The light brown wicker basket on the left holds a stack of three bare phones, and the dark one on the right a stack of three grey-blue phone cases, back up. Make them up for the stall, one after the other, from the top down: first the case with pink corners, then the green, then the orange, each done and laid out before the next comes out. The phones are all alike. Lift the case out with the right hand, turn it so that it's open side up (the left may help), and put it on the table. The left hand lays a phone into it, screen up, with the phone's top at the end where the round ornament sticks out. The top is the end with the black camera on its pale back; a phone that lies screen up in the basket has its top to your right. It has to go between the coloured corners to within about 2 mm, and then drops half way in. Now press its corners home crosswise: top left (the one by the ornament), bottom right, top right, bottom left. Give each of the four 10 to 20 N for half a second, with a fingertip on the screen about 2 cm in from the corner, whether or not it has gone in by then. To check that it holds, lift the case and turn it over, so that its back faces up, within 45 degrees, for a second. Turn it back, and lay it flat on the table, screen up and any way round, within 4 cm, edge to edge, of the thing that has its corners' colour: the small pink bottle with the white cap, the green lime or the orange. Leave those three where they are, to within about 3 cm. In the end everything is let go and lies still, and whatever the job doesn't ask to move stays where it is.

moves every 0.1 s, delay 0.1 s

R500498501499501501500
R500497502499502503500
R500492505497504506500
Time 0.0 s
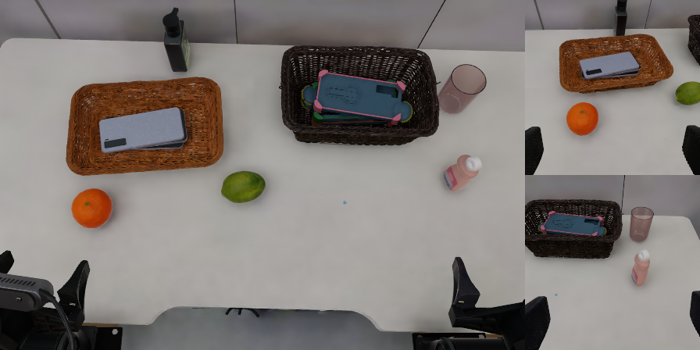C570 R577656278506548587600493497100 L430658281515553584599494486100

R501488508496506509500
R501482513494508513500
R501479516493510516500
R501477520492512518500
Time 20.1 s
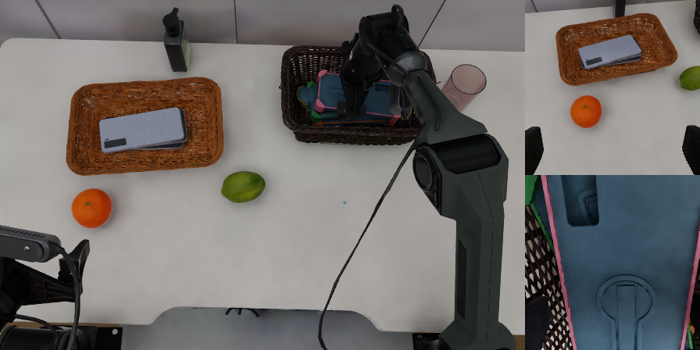C570 R545710374492599509487508401099 L430655287514567573598498483100

R500502499
hold
hold
hold
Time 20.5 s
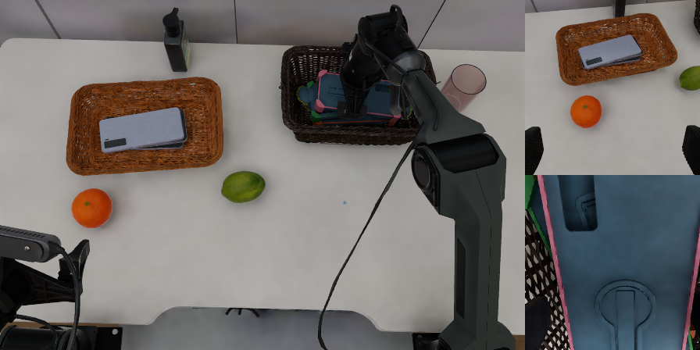C570 R546711374493599508487507401099 L430655287514567573598498483100

hold
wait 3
R500500500500500500460
R500500500500500500460
R500500500500500500460
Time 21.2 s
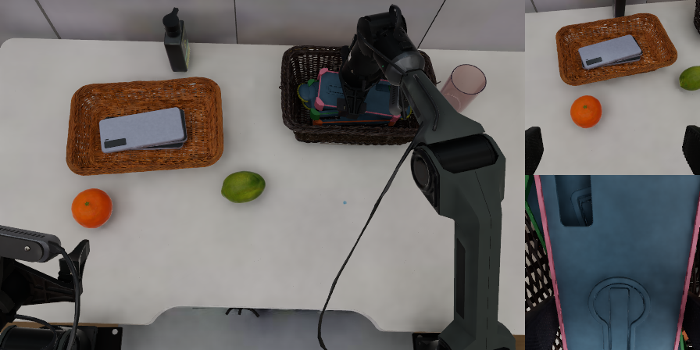C570 R545711374493599508487507401080 L430655287514567573598498483100

R500500500500500500460
R500500500500500500460
R500500500500500500460
R500496501
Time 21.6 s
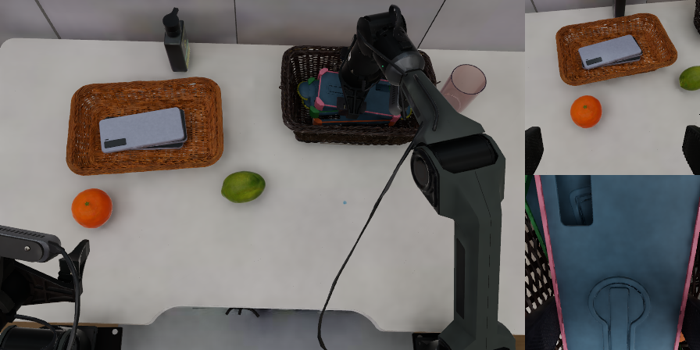C570 R545711374493599508487507401080 L430655287514567573598498483100

R500493501502500501490
R500480500504500501490
R500468501507500502490
R499456500509498504490
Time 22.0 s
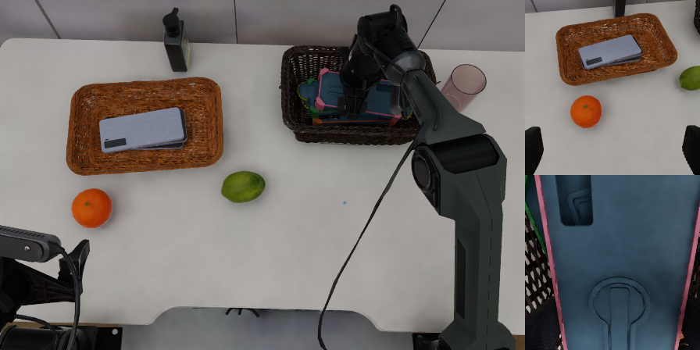C570 R546708373493599509487508401080 L430655287514567573598498483100

R498450500510497505490
R497458500508497505490
R496459495507494507490
R495459490507490509490
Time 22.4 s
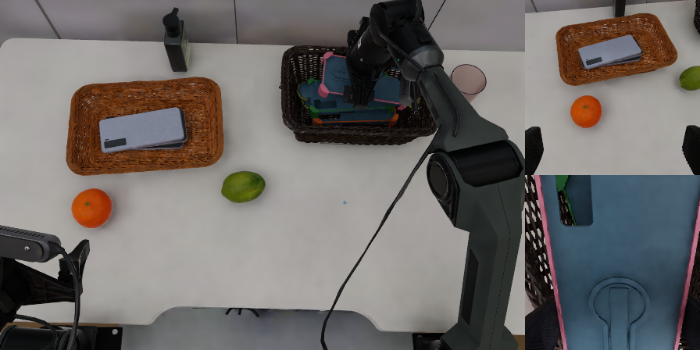C570 R545694373488598517489516402080 L430655287514567573598498483100

R496468491505492508490
R495467490506489510490 L500499504498501501500
R494466486507486512490 L500497508496501501500
R492461482509483514490 L504494515493503501500
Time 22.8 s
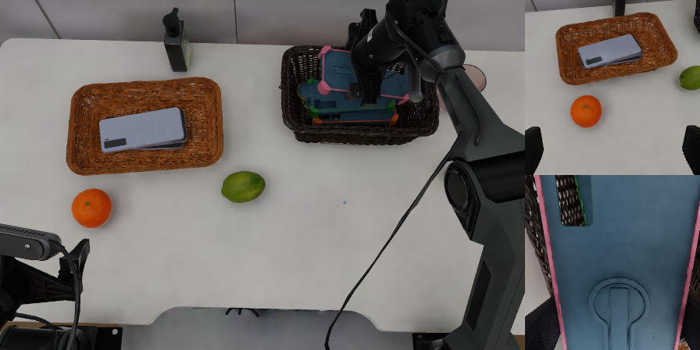C570 R542684368476595519500519402080 L431654288514569571598498482100

R491457482511482515490 L508492521490504500500
R491455482513483515490 L518491522489507496500
R491455481515483515490 L527490521490509491500
R492456482516485514490 L538490513491511486500
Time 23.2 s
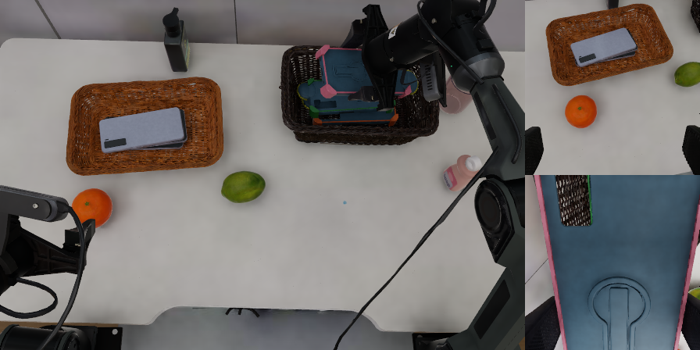C570 R539672362457588522515531406080 L435651296520576562597493477100

R493456483517486513490 L543489507492511482500
R495467489513491510490 L533493502494508486500
R496467489514492509490 L534491500495509485500
R496464487516491510490 L538488499495510484500
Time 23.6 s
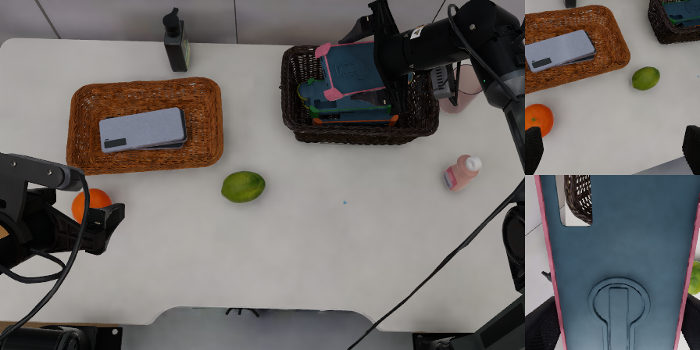C570 R537661356444579526523545414080 L446648298537575554592475471100

R498470490514493508490 L532490499496508487500
R498466489516494509490 L533487499495508485500
R498464487518494509490 L536484499494509483500
R499470490515495508490 L530486499496507486500
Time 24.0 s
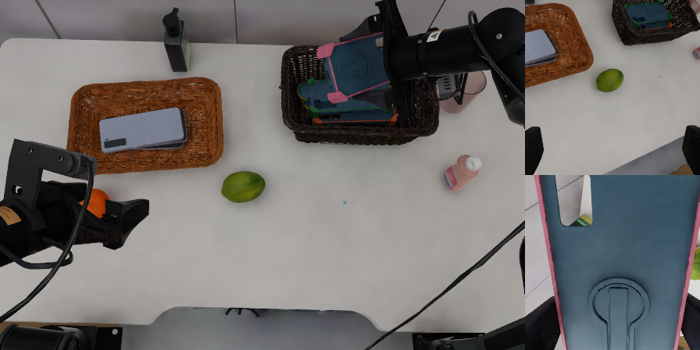C570 R535652351435569532526559424080 L456644299554571546584458466100

R500466490518496508490 L532483498495508485500
R501463487520496509490 L536479499494509482500
R497459482523494509490 L540473500493509479500
R494457480524494509490 L542470499493510477500
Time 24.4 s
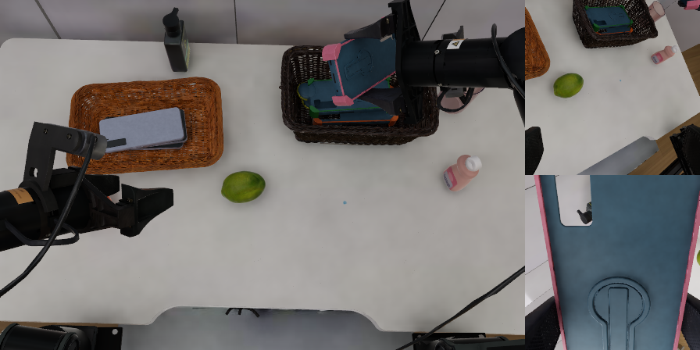C570 R534642346427557538526574438080 L467638300569562537572441464100

R485459475523492509490 L540468499493510477500
R478461471522490509490 L538466500493510477500
R474467470520490508490 L533468500493509479500
R472471469517490507490 L528470499494508481500
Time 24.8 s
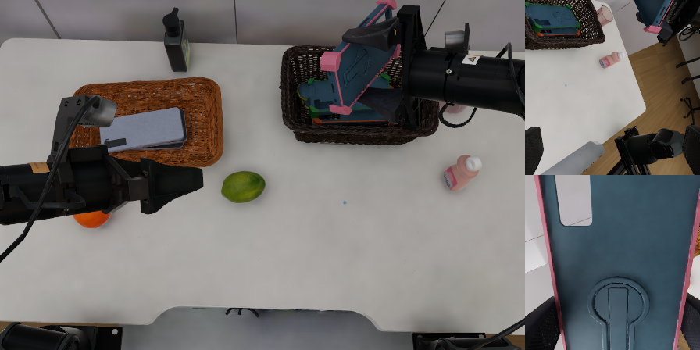C570 R528630337419542540525588460080 L479628301585546527553422466100

R474475471515490506490 L524473498495507483500
R476475470514491506490 L522473499495507484500
R477476469514491507490 L521473501495506484500
R478476469514491507490 L520473500496506484500
